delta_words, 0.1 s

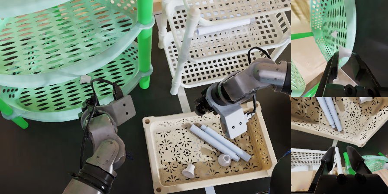R 150 728 274, -20 98 6, -85 -15 -50, 29. L -122 706 265, -28 77 57, 27 64 -72, 25. Camera 848, 1 92 39, 100 -1 0

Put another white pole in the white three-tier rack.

R down 11 near 9 tipnear 2 ccw 9 tipright 7 open 1 L tipaway 0 close 25
